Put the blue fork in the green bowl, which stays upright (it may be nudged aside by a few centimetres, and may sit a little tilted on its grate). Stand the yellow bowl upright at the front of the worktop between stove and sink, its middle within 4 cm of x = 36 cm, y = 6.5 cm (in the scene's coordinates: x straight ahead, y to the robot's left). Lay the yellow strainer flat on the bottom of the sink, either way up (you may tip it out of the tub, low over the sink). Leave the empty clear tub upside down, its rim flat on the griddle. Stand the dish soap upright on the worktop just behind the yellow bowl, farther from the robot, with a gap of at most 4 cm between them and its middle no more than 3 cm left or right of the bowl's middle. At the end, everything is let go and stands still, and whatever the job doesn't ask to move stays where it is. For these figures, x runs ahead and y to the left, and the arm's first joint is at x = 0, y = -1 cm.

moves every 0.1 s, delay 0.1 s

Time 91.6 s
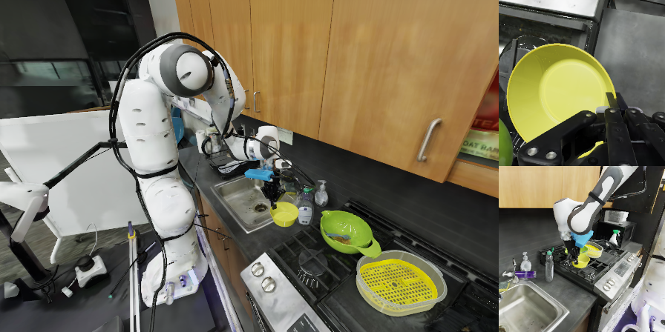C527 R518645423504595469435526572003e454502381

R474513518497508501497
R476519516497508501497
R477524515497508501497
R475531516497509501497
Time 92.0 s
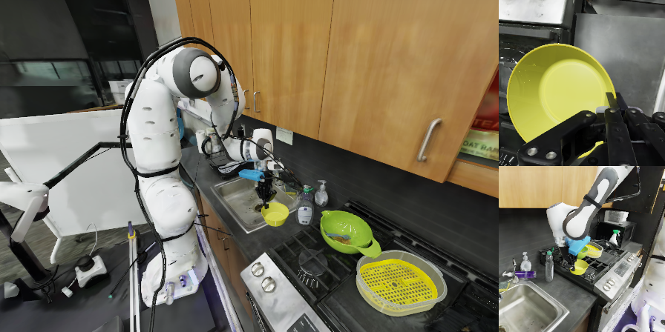C527 R510650430501595468443527577003e457504385

R480526513498507501497
R483532510499505501497
R486536507499505501497
R487542505499504501497
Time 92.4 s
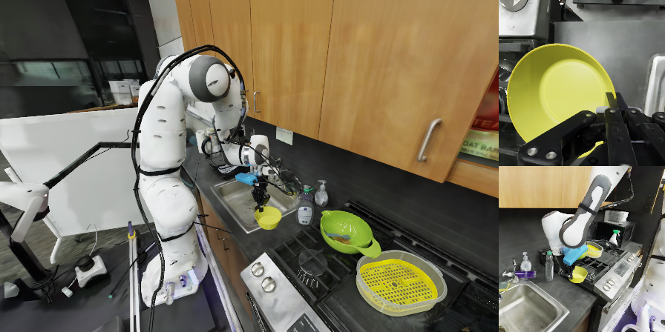C527 R504659434497594467449527582003e463507391

R491535502
R493538500498501500497
R496540498498501499497
R497541498499501499497
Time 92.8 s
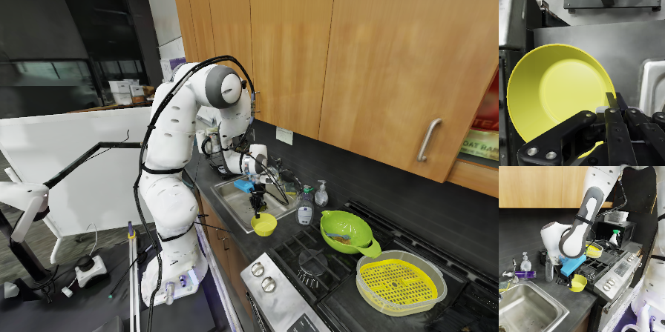C527 R500670436494594467452526584003e470513397

R498535497
R499531497
R500526498
R501522498499499499497
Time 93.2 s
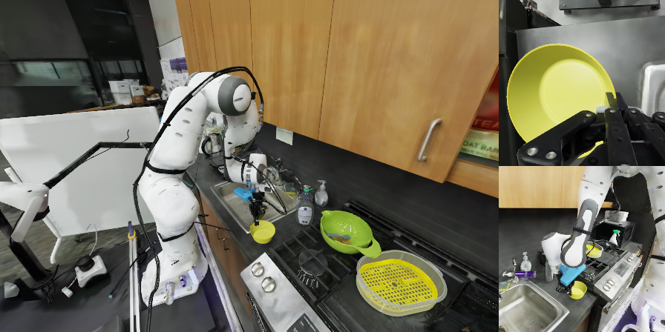C527 R498681435493594467454526585003e475519402

R501518498
R501513498
R502510498
R502508498
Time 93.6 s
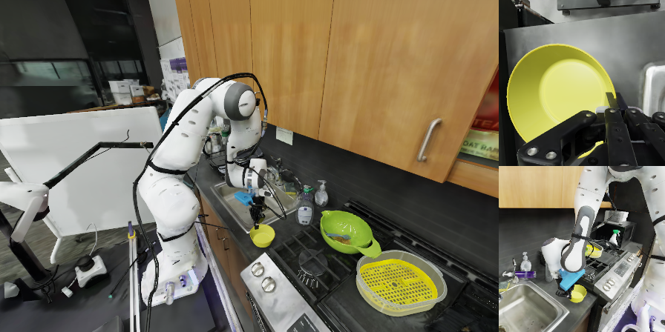C527 R498687435493594467455526585003e478523406

R502508498499498498497
R501509498499498498497
R501509497499497499497
R501507497
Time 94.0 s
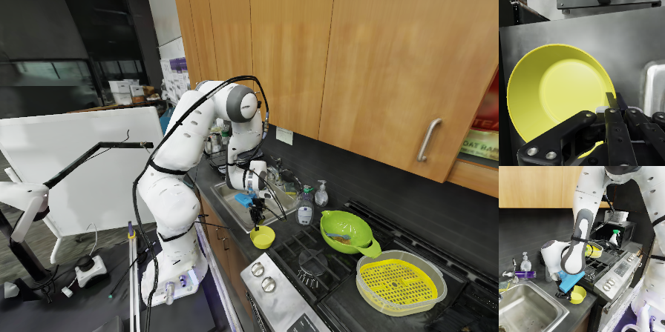C527 R498690436493594467456527586003e479525407

R501504497
R501503497
R501503497
R501503497
R501503497
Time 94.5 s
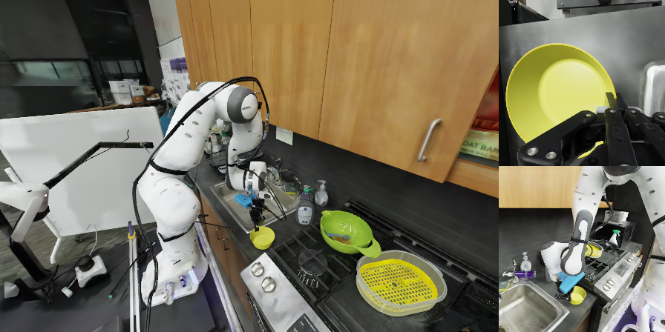C527 R498690436493594467455527585003e480526408

R501503497
R501503497
R501503497
R500502497
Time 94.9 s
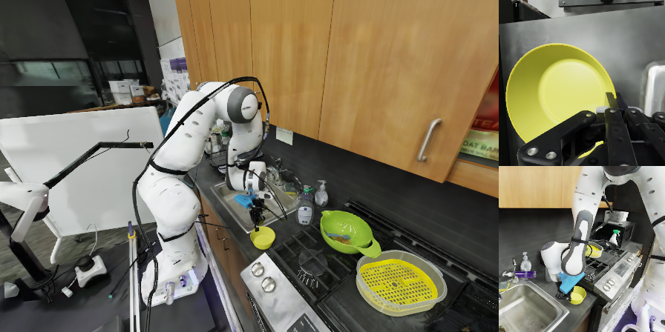C527 R498690436494594466454527585003e480526408

R500502497500500500540
R500502497500500500540
R500502498500500500540
R500499500500500500540
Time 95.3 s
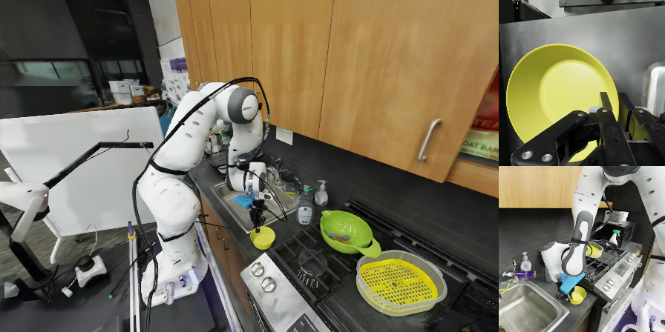C527 R499691435494594466454528584019e480526408

R499484504500500499540
R498470507500500499540
R497448506500499500540
R496430503498498501535
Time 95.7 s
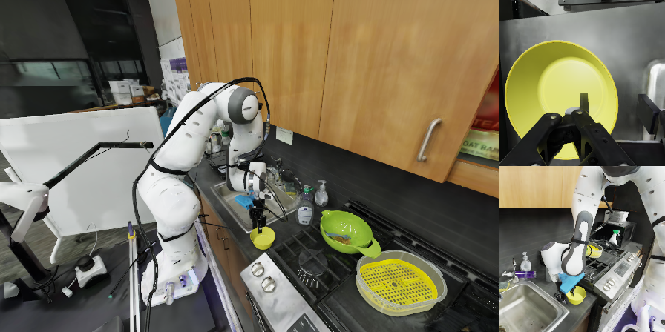C527 R499690436495594467454527584057e479525407

R500417491497494504526
R504412479496490506517
R502433476497492505507
R504437468496491506500
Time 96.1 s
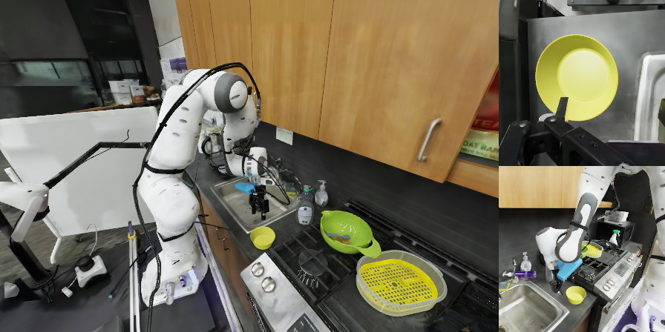C527 R502671438496593464450529581088e471515400

R503439463495489508500
R509440455493486510500
R515440448493484511500
R515451446494484511500
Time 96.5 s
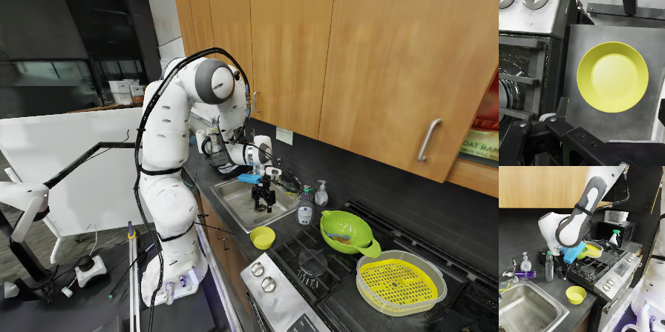C527 R508656429496591458440531573088e464508391

R514463447495485510500
R513472448495486509500
R505481460496490507500
R506485461495490507500
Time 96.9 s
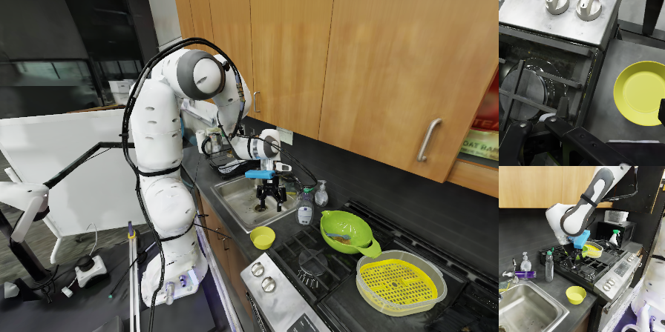C527 R516646417496588454428530563088e460504384

R508486458495489507500
R512486453495487508500
R508487462496490506500
R509486460496490506500
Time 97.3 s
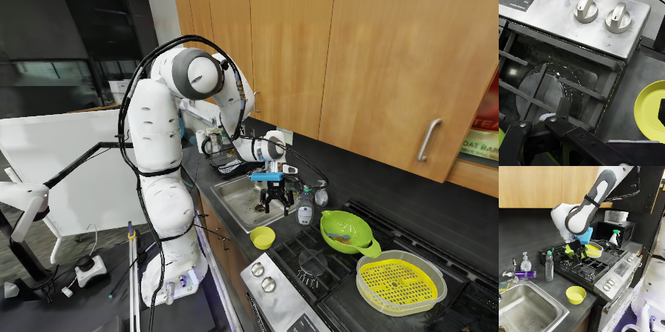C527 R521645407496586449421529554088e460504382

R510486459495489507500
R512485454495488508500
R507487463496491507500
R509488462496491507500
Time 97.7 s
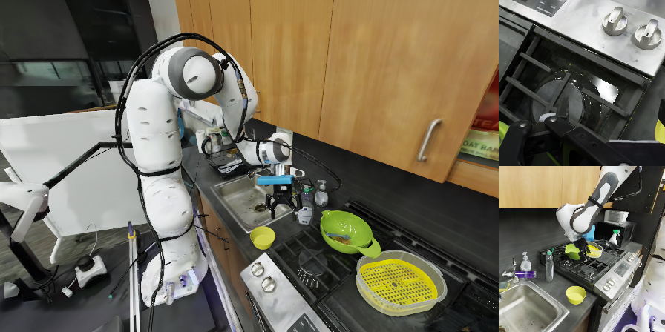C527 R527643397498584446415527545088e460504380

R511489461496490507500
R515489457495488507500
R510490466496491506500
R512493466497491507500
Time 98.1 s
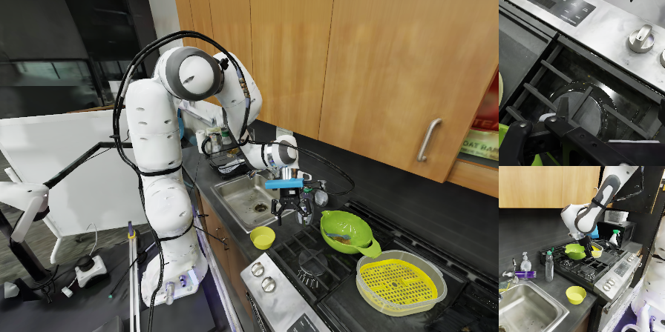C527 R533642387500581442410526536088e461504378

R516495466496490507500
R522497462496488508500
R516498472497491507500
R520502473498491507500
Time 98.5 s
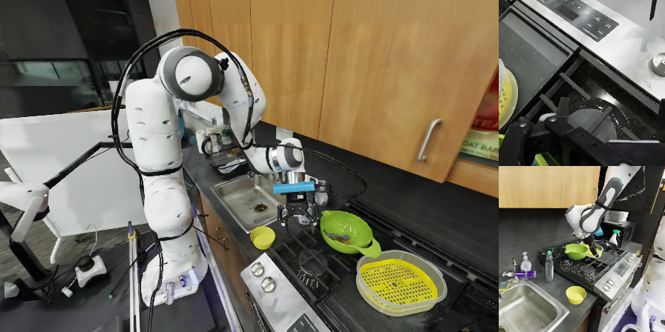C527 R538641377502578438406523527088e463504377

R525505474498490507500
R531507470497489508500
R523507477498492507500
R525509477498492507500
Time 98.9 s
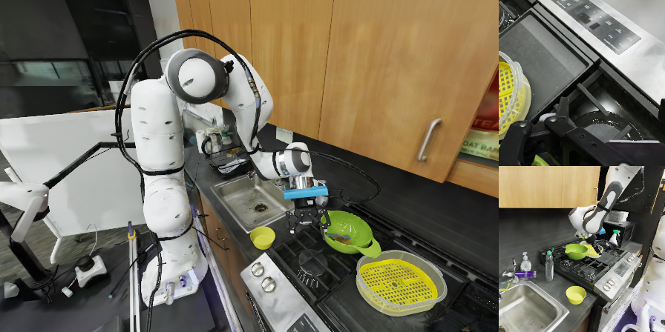C527 R545641368504576435404520517088e467505376

R528511476498490507500
R534512473497489507500
R525509479498492506500
R528510479498492506500
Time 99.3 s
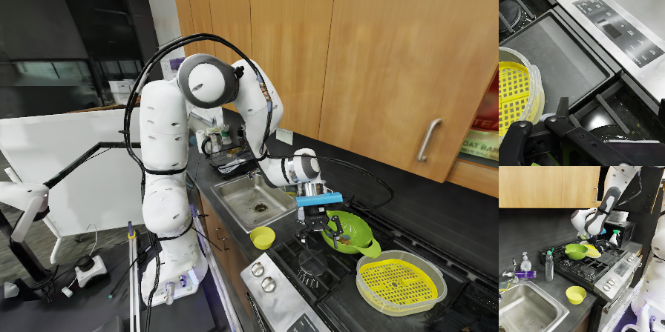C527 R553644361507574433402516508088e473508377

R531510479498491507500
R537511476498490507500
R528509481499493506500
R530509485500495505500
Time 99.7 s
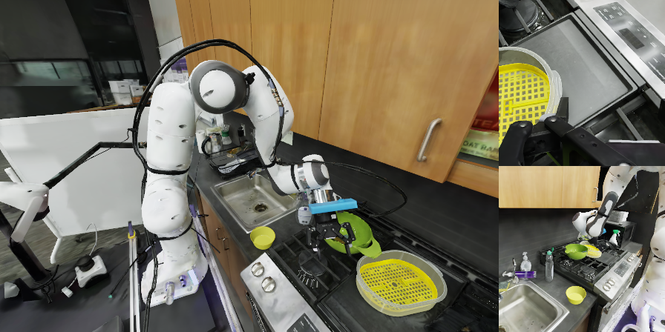C527 R562647355509572431401513500088e479512377

R530508490500496504500
R531507493500496504500
R529506494500496504500
R524506495501497503500
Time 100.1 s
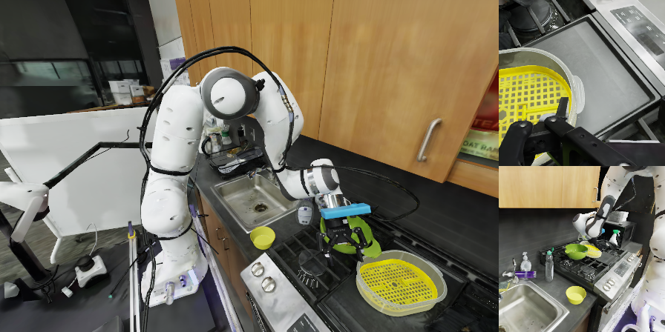C527 R570649352510571430401511497088e484515377

R520504496501498503500
R517503497501499503500
R515502498501499503500
R513502498502499503500
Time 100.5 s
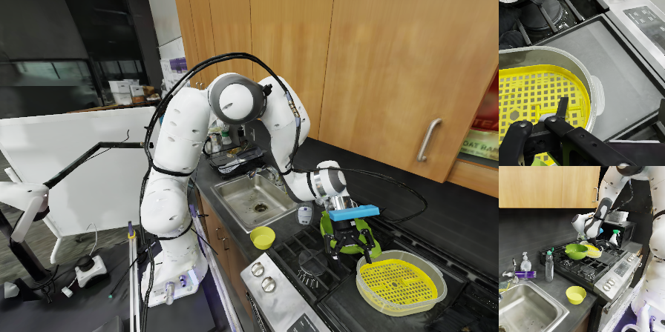C527 R576650351511570430401510495088e488518378

R511501498502499503500
R510501498502500503500
R509501498502500503500
R506501499502500503500
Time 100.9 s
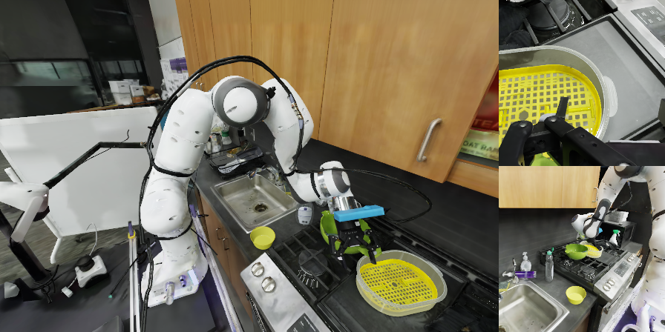C527 R580650351511570430401510494088e490520378

R503501499502500503500
R500500499502500503500
R499500499502500503500
R499499499502500503500
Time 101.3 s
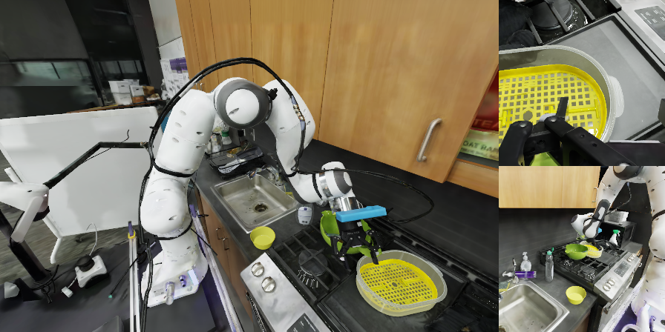C527 R581651350512570430401510494088e491521378

R499499499502500503500
R499499500502501503500
hold
R498500502
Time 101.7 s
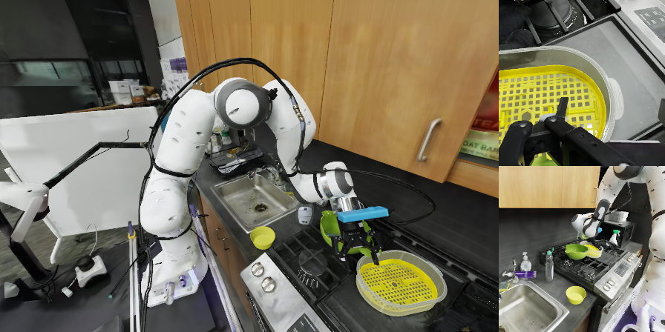C527 R581651350510571430401508494088e491521378

R499507499501500500460
R499513495500500500460
R499513495500500500460
R500515493500500499464
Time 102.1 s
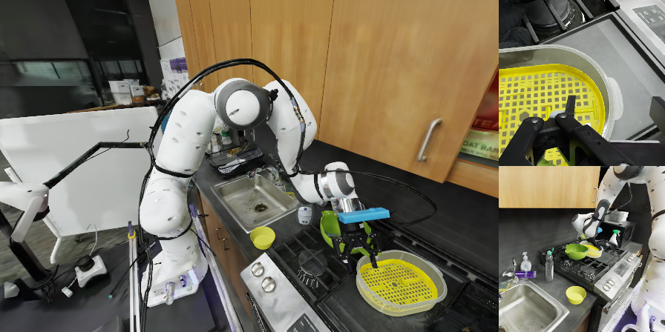C527 R581652349509572431400507495070e492521377

R502515493500500499474
R504514493500500498485
R505510494499499498494
R506509494
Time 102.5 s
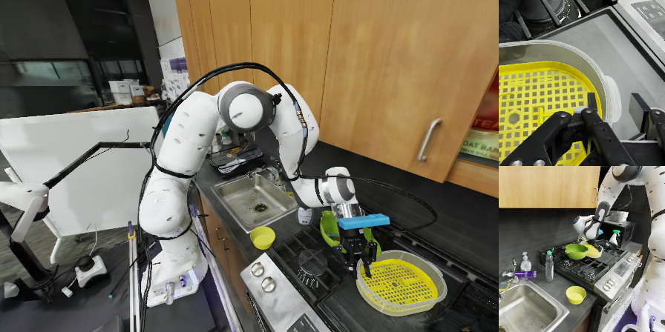C527 R580656348507573432400506495039e493523377

R506508494499499497500
R506509494499499497500
R505509493499500497500
R505509493498500497500
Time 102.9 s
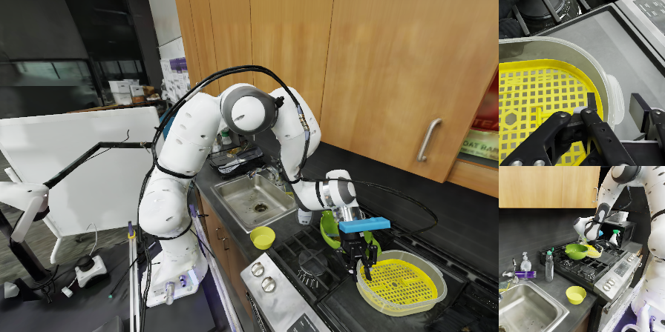C527 R580658347507573432400505495039e495524376

R505506494498500497500
R505504496498500496500
R505502496499500496500
R505501497499499496500
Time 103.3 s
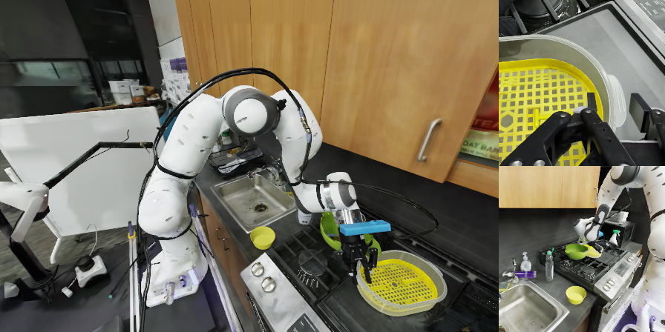C527 R580660346507573432400505495039e496526376

R505500496499499496500
R504500496498500496500
R502501497499500497500
hold
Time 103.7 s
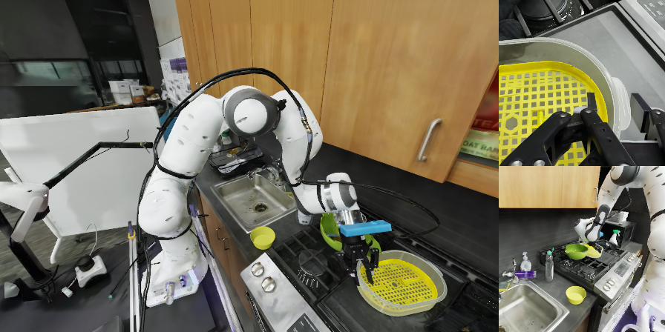C527 R581660345509572431400507495039e496526376

hold
hold
R499499502
R499499502
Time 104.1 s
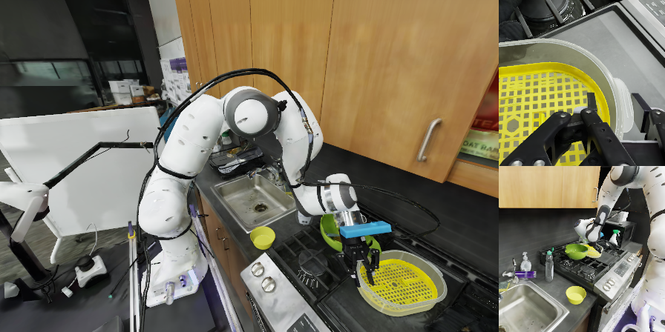C527 R582661345510572431400508495039e496526376

R498499501
R498499500
R498499499
R498499499
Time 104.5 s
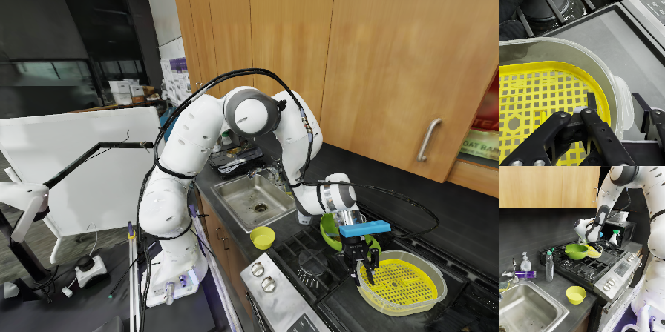C527 R582660345510572431401508494039e496526377

hold
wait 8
R499499501500500500460
R499499501500500500460
R499499501500500500463
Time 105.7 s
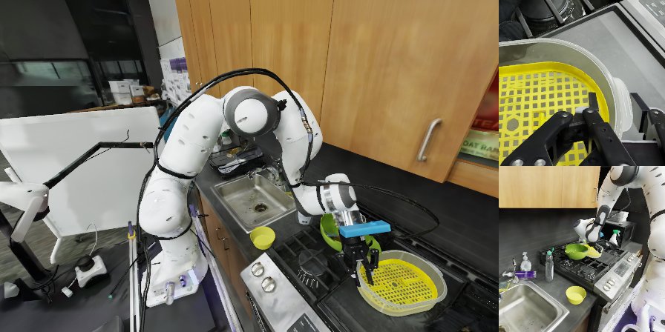C527 R581660345510572431400508494032e496526377

R500499501500500500473
R500500500500500500483
R500500500500500500493
R500500500500500500494
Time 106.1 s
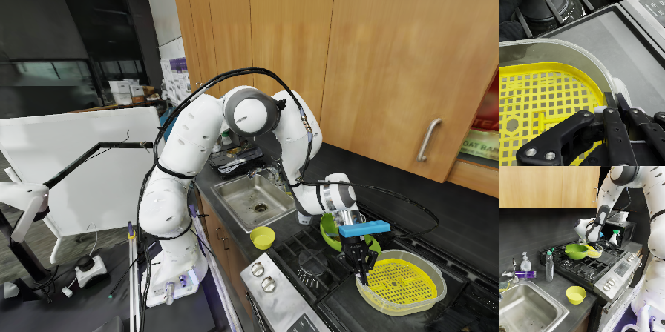C527 R581660345510572431401508494006e496526377

R500500500500500500494
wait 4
R498499491500496500494
R496499482500492500494
R494498473500489500494
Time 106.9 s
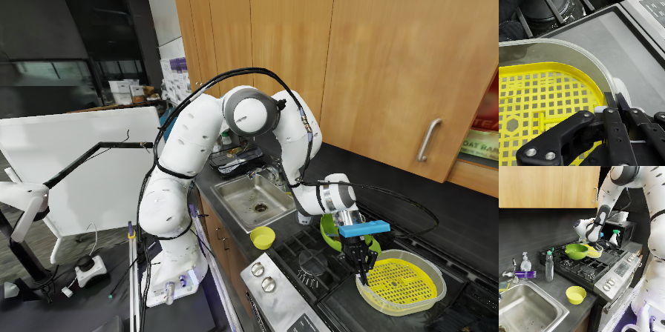C527 R581660344511572431401508492006e495525376

R492498467500487500494
R491497465501487500494
R491497466501487500494
R492488471501490500494
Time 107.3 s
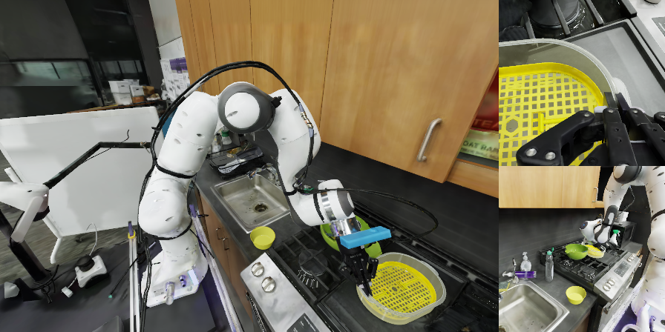C527 R580660336520571432403507479006e493523373

R493478477501493500494
R494461483505496501494
R493446486508497502494
R489431488514497505494
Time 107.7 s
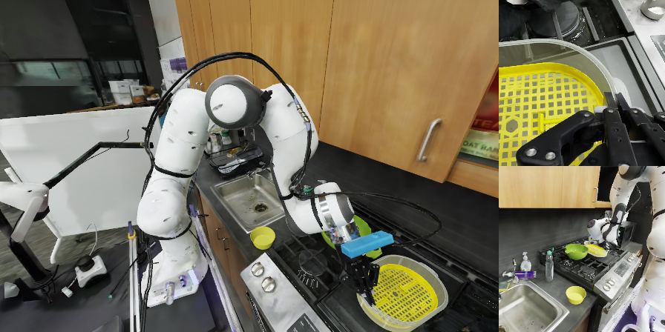C527 R577655329524572435404507473006e488518369

R484421489518497507494
R480425502522496509494
R477433515524494510494
R476450531523491511494
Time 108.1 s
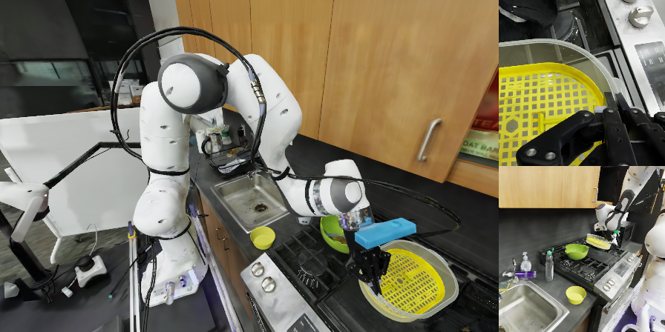C527 R574635327518584450404505474006e472508364

R476463539522490511494
R480477533516491510494
R482480533516492510494
R483480533517492510494
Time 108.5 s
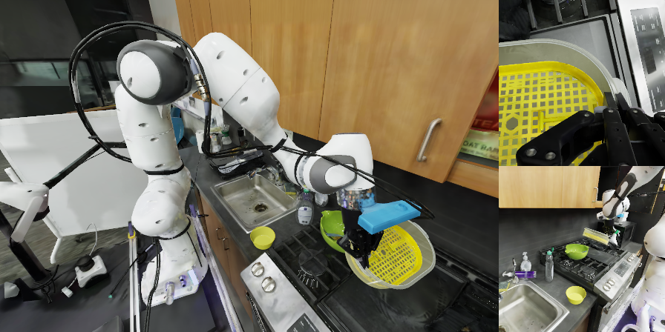C527 R568624337513595471405503468006e459502363

R486482527515493509494
R487479530515492509494
R486477534516492509494
R489477533515492508494
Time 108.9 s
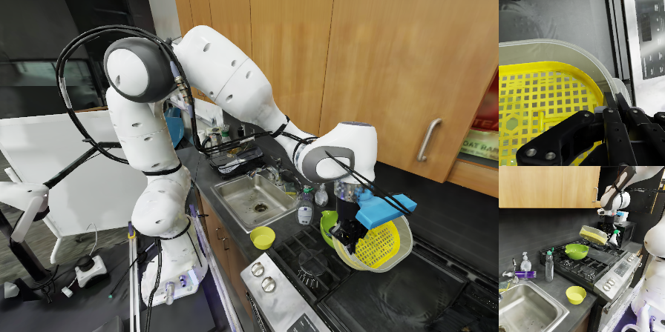C527 R562620346505599487407500463006e453501363

R488477537515493508494
R486478539515493508494
R484478543515493508494
R489482534512494506494
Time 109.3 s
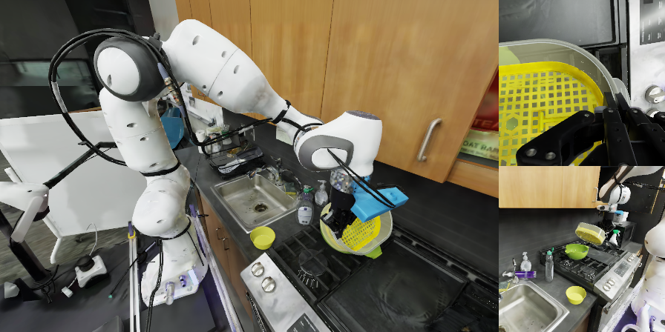C527 R556616356498600501409498459006e449500363

R487483534511495505494
R484484536510495506494
R480484541511495506494
R484486535509496505494
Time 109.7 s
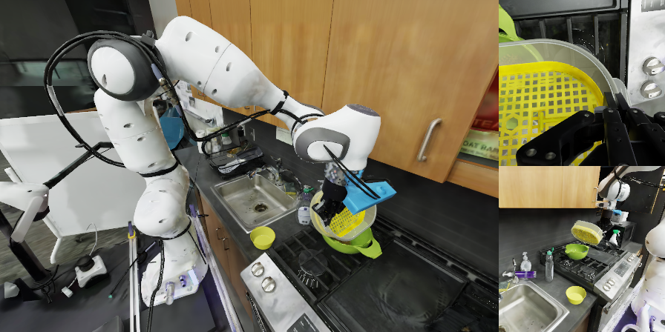C527 R550613366491599511410497456006e446499363

R482487536509496504494
R478488537509497504494
R474488541510497505494
R478489534508497504494
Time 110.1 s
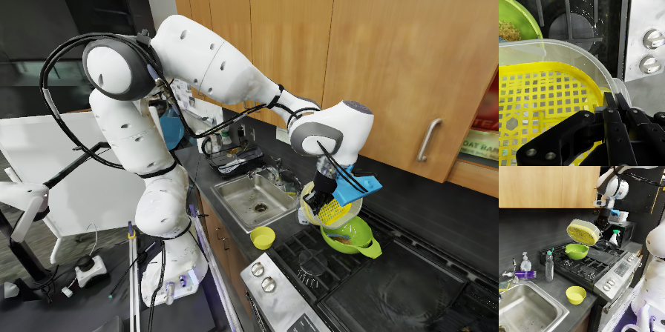C527 R545611376486597518411496454006e443499363

R478488535508497504494
R476488537508498504494
R473488542509498504494
R478489535508498504494
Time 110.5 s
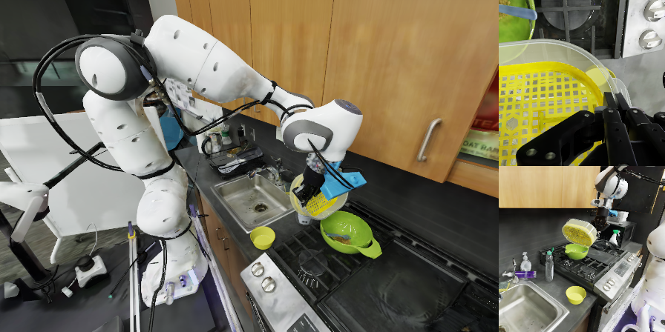C527 R537610386481595524412495452006e439499363

R477489536507499504494
R476489537507499504494
R473490541507499505494
R478490535506499504494
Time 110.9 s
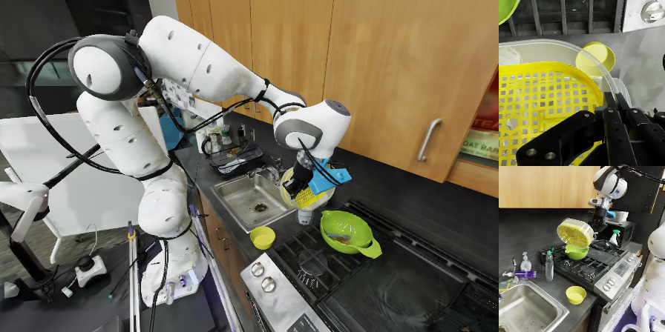C527 R530609396477593529413494450006e436499363

R477491536505499504494
R476492537505500504494
R472492541505499505494
R477492534504499504494
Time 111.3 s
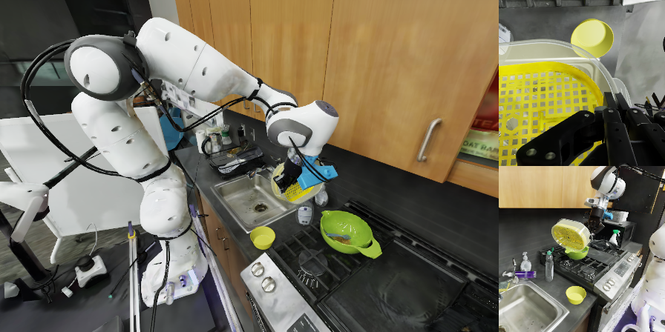C527 R523609406473591532414492449006e433499363

R476493535504499504494
R475494536503499504494
R472495540503499504494
R477495534503499503494
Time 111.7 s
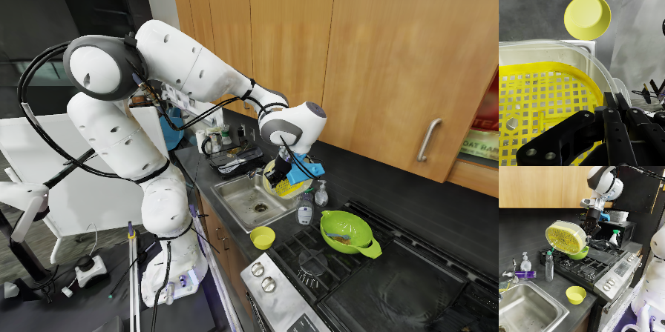C527 R515609415469589533415490448006e431499363

R477496535502499503494
R477497536502499503494
R475499540501499503494
R480499534
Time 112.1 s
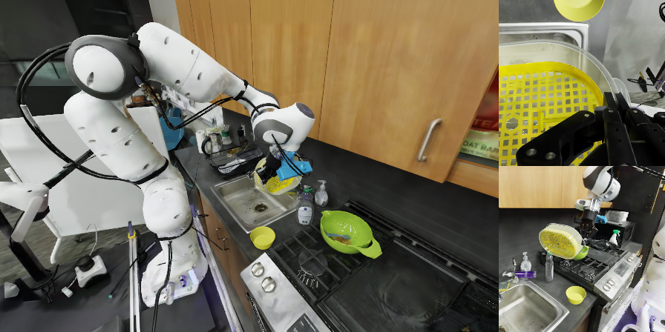C527 R506610424464588533417486446006e430499363

R480501535501500502494
R480503537501500502494
R478504540501500503494
R483503535
